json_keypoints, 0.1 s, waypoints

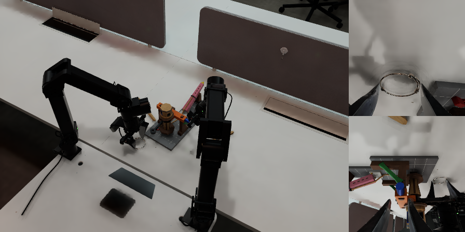R 306 -95 141, 8 49 -87, -99 11 -3, 25. L 175 85 19, 0 -17 -99, 100 1 0, 59. Camera -491 -472 1125, 58 33 -74, 50 -86 0
{"right": {"points": [296.7, -153.8, 245.1, 328.7, -97.0, 141.9, 283.6, -92.0, 140.6]}, "left": {"points": [174.7, 105.7, 137.0, 214.6, 85.6, 18.7, 135.1, 84.9, 18.7]}}

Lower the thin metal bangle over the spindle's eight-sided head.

{"right": {"points": [297.6, -153.4, 245.6, 329.3, -96.6, 142.1, 283.5, -91.9, 140.9]}, "left": {"points": [173.6, 106.7, 163.1, 211.8, 85.9, 45.0, 135.9, 86.2, 44.8]}}
